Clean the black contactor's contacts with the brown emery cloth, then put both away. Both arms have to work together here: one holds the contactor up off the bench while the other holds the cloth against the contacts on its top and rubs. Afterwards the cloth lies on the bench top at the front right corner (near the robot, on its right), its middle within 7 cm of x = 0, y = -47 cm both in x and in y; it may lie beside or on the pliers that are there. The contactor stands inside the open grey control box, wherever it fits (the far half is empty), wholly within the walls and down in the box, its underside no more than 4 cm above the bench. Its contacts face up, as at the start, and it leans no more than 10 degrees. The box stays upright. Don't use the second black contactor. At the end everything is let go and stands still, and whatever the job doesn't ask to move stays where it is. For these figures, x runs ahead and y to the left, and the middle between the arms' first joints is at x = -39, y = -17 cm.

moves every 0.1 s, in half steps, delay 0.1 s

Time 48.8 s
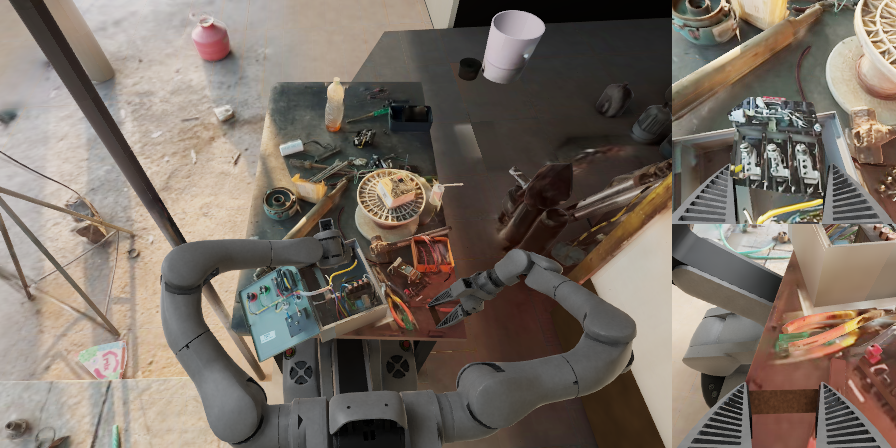C556 R575820374442580487479500598065e635713312 L494791416500590543597490521086e426673347

R500516500 L511502501500482500490
R501520496 L512500504502478499490
R501518496 L512504498500480500490
R499510498 L508504497500490500490
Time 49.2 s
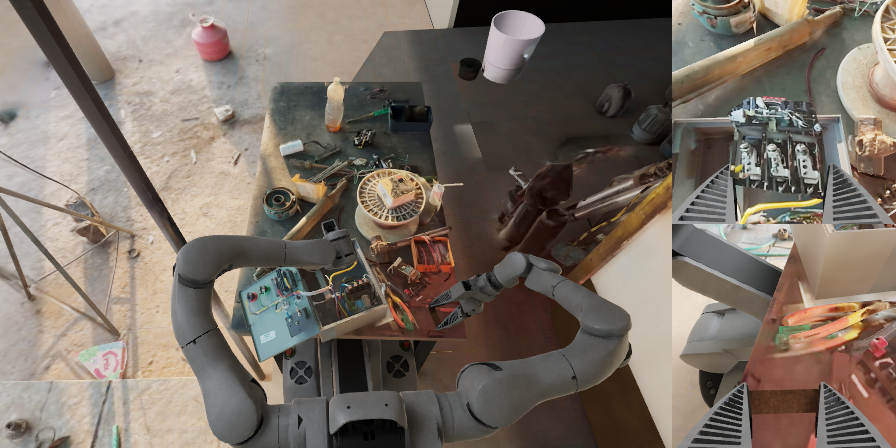C556 R575823374442580487478500598065e635712314 L496791416495591542593489534086e432671349

R498508501 L503502501500494500490
R499508503 L500504500
R499510503 L501504497498496501490
R499510503 L503504497498494501490
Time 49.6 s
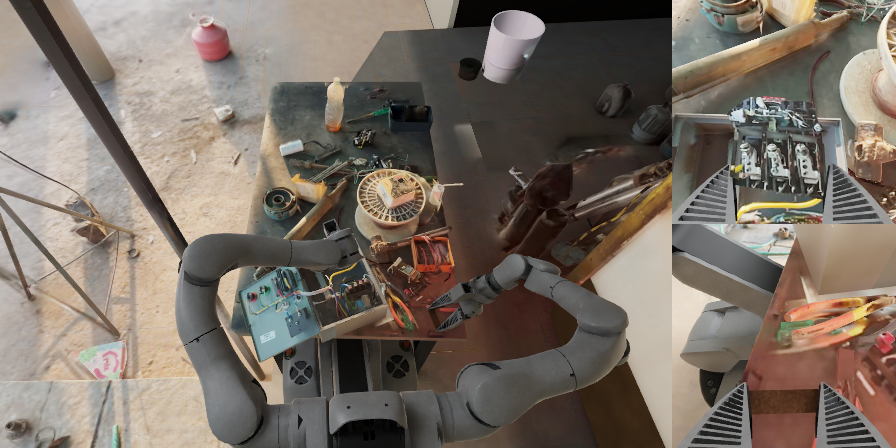C556 R575825374442580487478500598065e635712315 L496791417494590543592489537086e435670349

R499508503 L504504494498494501490
R499504503 L504504494
L503502497
R497498503
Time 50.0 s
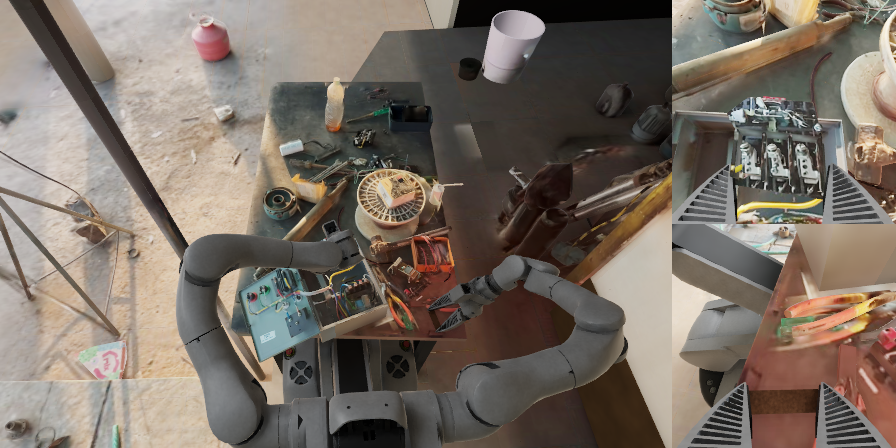C556 R575826374442581487478501598065e634713316 L496792416494590543591488539086e435671349

R497498503
R497498503
hold
hold
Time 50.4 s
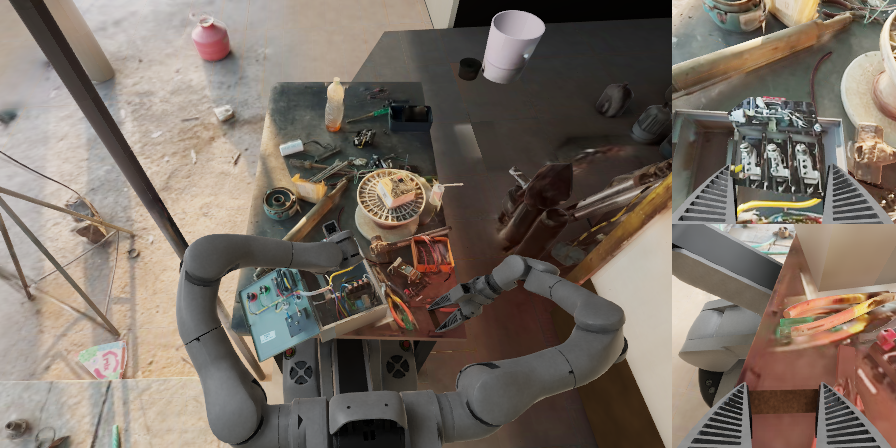C556 R575826374442580487478500598065e634713316 L496792416494590543591488539086e435672350

hold
R498500501500498500515 L501522502494504494490
R500500500500498500515 L500546506488508489490
R502500499500500500509 L496560508481508487490
L495564504477506487490e463560510
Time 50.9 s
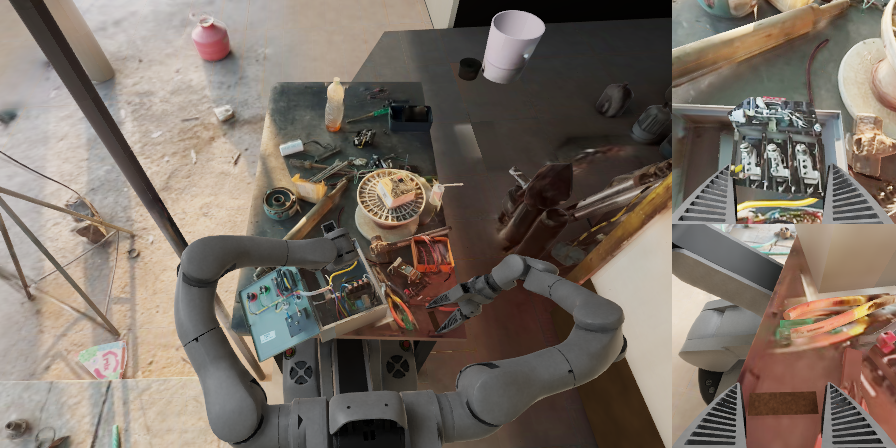C556 R575826374442580487477500597078e634713316 L497799417501593536592485536086e431676351

R502476499 L497558499476506485490e466566512
R500454500 L494558494475504487490
R507438502 L495560491478504493490
R512430504 L494558496484502497490
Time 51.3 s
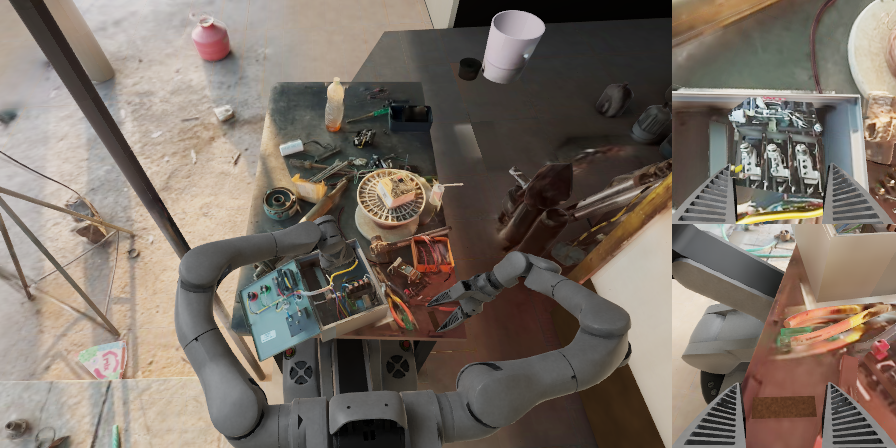C556 R575818374442580486477501597079e635712312 L498809417510597521592483535086e427687353

R520428508 L498548494487502498490
R526430508 L501536496491502499490
R525438506 L499530496494500500490
R515462506 L499518498
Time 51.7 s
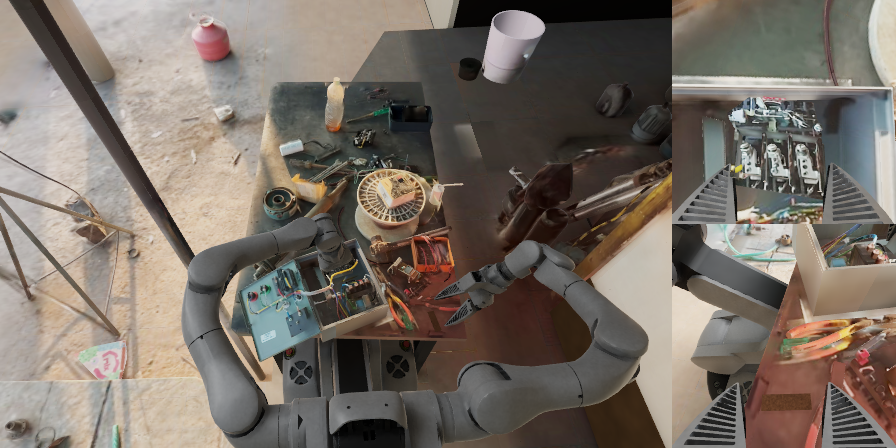C556 R580805374442580486478500597079e636712307 L497817416511598515592484536086e429693355

R512470504 L499514498496502501490
R516470499 L499514498
R514464510 L499514498
R508476510 L499516498496500501490
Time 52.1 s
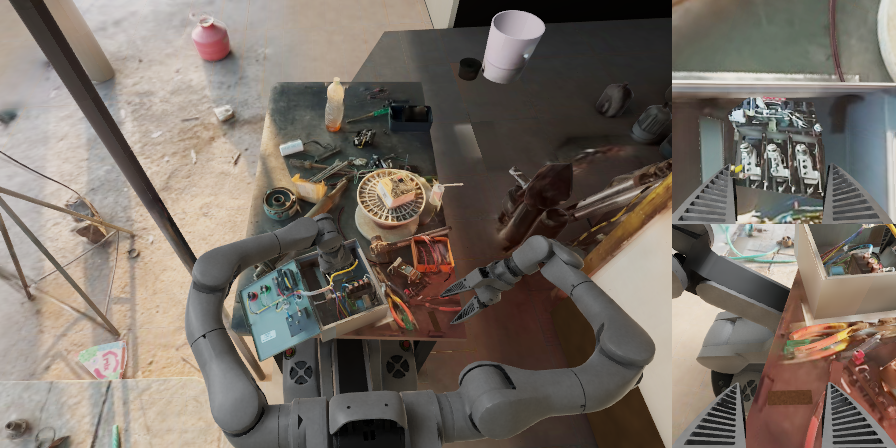C556 R582799374442580486477500597079e636712305 L498819416510599513592485535086e431695356

R503492503 L500522500
L497518497
Re501482504 L496516495
Re501478504 L495518497499502503490
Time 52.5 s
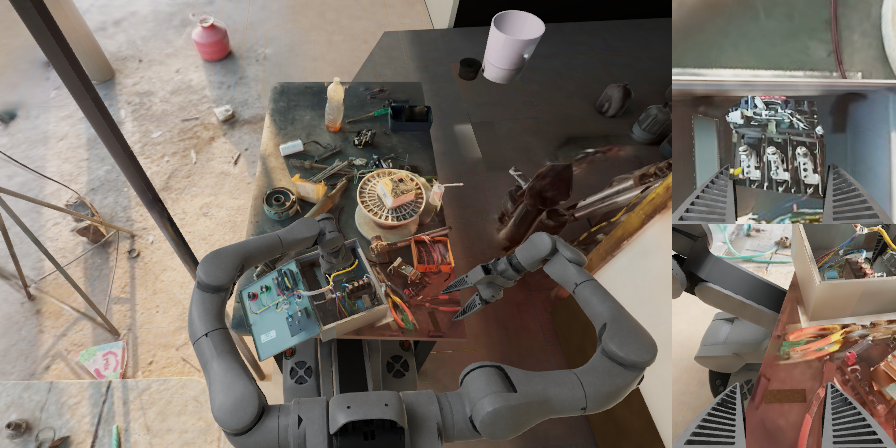C556 R582799374442580486478501598079e636711305 L498821416511599512592486536086e432697356

R504494507 L494520500497502505490
L493514498
L492514496
L492516496
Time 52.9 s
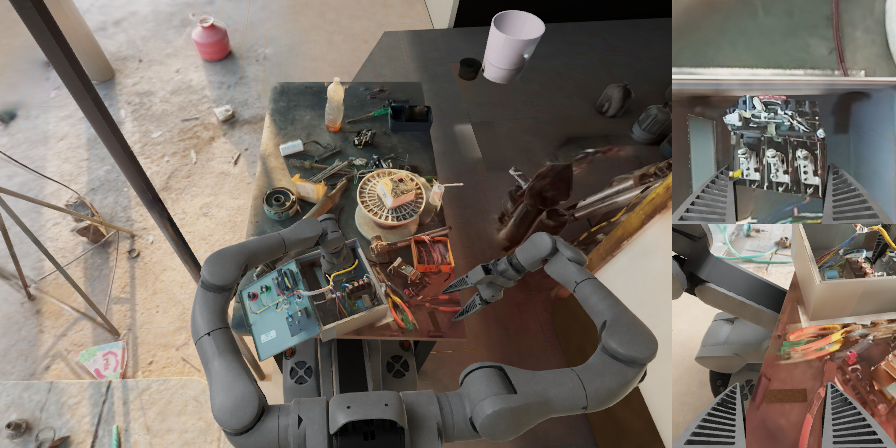C556 R582798375442580487478500597079e636709306 L499822416509599511593487535086e434698357

Re502476506 L492518496499500504490
Re502478506 L492518496
R501496504 L492514496
L492512496
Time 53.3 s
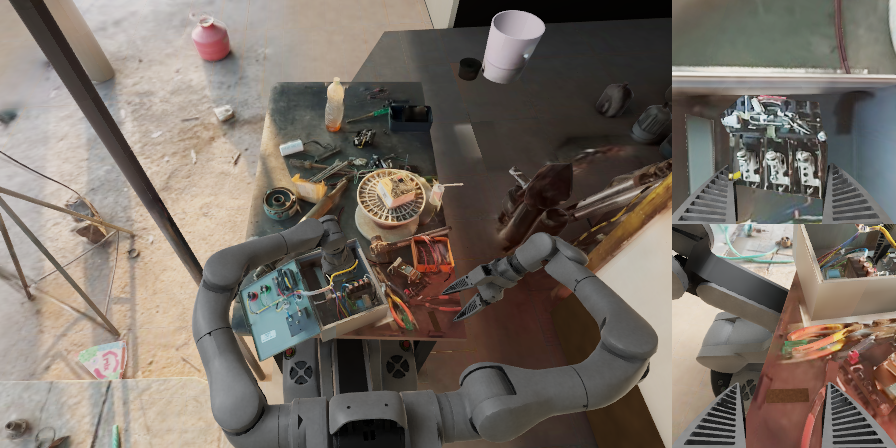C556 R583798375442580487477500597079e636707306 L499824416508599511593488536086e435698357

L492510496
L492510496
L492510496
L492510496
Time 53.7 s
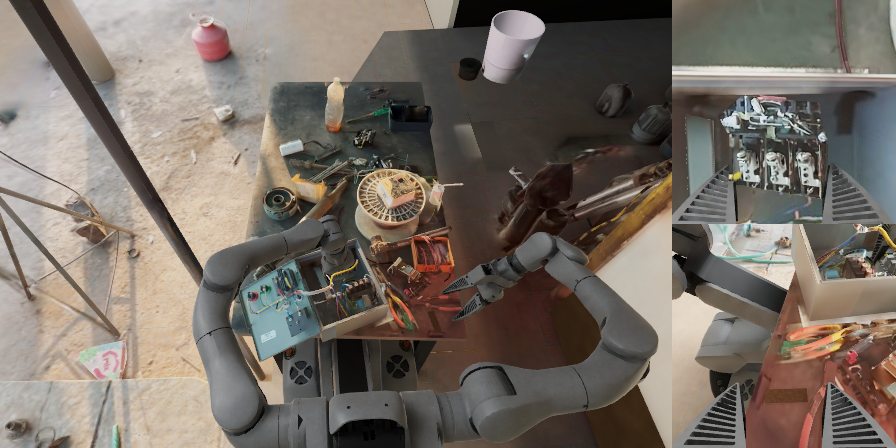C556 R582798375442580487478500597079e636707306 L499824416508599511593488536086e435699357

L492508496
L492508496
L492510496
L492510496
L492508496
L492508496
L492510496
L496506499500502500514
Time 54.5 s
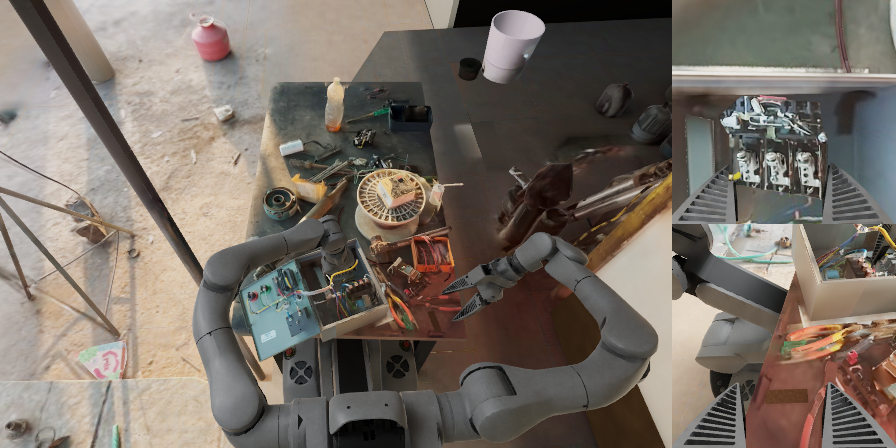C556 R582798375442580487478500597079e636706306 L499824416508599511593488536086e435699357

L498504501502502499512
L497504503500502500511
L499504503
L496476501503500497500
